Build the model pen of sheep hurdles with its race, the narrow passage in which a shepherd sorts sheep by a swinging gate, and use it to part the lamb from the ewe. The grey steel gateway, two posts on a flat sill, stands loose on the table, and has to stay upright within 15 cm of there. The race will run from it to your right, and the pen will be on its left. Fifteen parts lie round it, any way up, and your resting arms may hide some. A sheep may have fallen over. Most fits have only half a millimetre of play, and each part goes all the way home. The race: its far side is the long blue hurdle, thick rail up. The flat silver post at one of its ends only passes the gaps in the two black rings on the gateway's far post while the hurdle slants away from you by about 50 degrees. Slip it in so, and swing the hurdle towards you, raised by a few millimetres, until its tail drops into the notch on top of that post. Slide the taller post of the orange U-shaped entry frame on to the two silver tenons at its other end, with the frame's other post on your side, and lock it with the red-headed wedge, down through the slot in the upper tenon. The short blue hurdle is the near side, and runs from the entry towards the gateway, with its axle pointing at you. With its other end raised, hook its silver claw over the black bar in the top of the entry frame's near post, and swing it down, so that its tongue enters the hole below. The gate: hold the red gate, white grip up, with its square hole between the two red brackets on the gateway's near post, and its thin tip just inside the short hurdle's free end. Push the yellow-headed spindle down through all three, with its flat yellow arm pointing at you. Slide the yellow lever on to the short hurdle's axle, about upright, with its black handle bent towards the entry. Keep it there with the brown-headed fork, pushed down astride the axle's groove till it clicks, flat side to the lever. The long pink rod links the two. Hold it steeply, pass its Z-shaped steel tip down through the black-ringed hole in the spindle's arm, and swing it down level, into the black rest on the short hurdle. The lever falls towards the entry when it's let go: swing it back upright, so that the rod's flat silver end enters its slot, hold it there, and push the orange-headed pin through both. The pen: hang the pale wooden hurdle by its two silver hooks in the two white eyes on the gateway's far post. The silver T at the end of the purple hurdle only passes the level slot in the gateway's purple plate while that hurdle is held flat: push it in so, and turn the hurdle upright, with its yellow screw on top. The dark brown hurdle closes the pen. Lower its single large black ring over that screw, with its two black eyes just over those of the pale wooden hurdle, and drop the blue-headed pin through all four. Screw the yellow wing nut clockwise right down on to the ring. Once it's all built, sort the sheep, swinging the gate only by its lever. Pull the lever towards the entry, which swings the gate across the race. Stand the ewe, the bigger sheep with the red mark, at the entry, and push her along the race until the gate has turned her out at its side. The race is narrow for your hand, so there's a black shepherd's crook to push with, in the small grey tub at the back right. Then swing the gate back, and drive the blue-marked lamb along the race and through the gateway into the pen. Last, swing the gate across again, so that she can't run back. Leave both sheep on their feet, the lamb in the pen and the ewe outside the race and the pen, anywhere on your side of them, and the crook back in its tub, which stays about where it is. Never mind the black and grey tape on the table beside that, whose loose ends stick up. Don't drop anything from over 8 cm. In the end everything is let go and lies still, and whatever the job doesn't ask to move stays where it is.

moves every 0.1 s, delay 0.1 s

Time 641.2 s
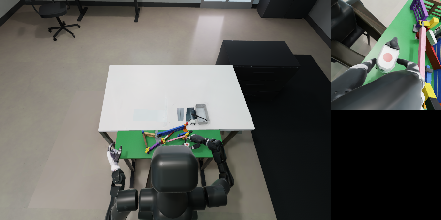C556 R540787368438575477448483584037e598783307 L415769361546459579414503551051e420795253

R520512503499498498490
R513512501500497500490e517487498
R511513501499497500490e517486498
R513512500499498498490
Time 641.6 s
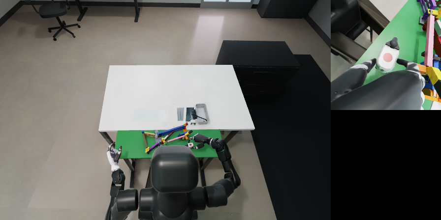C556 R546791369440576474445484582037e605778306 L415769361546459579414503551051e420795253

R510507501
R504506500
R501508499e506494499
R500509499e506494499
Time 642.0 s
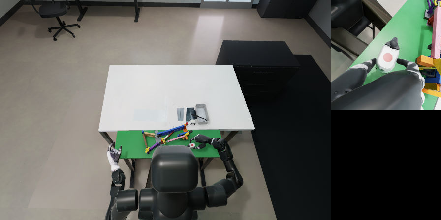C556 R549794370441577474444484581037e608776306 L415769361546459579414503551051e420795253

R501510498
R501508499
R500505499
R500503499
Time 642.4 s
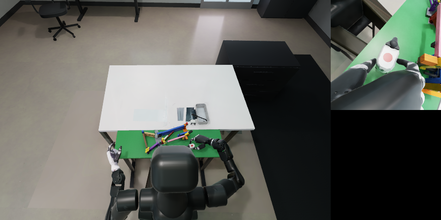C556 R549796370441577474444485581037e609775306 L415769361546459579414503551051e420795253

R500502499
R501502499
R501502499
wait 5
R499503499499499501490
R499506499499499502490
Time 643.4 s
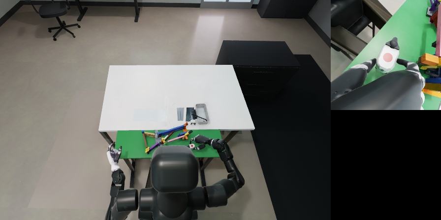C556 R549797369441577474444485581037e609775306 L415769361546459579414503551051e420795253

R499506499498499502490
R499504499
R499503499
R499502500e505495500
